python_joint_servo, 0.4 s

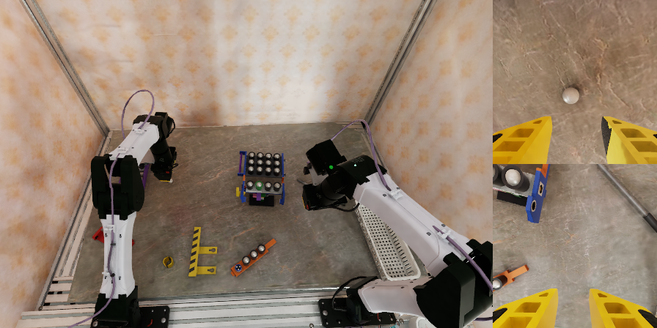R joints 23 75 67 -64 5 14, 257 -209 181, 30 4 -95, 15 -99 1, 24. L joints -2 138 121 -72 0 -91, 470 261 56, 2 0 -100, 100 -8 2, 41. Camera -119 16 833, 62 -4 -78, -5 -100 2
right.servo_j([0.399, 1.313, 1.166, -1.124, 0.083, 0.246])
right.gripper.move(0.024)
left.servo_j([-0.034, 2.404, 2.112, -1.261, 0.000, -1.580])
left.gripper.move(0.041)

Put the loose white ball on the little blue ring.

left.servo_j([-0.031, 2.411, 2.139, -1.308, 0.000, -1.594])
left.gripper.move(0.042)
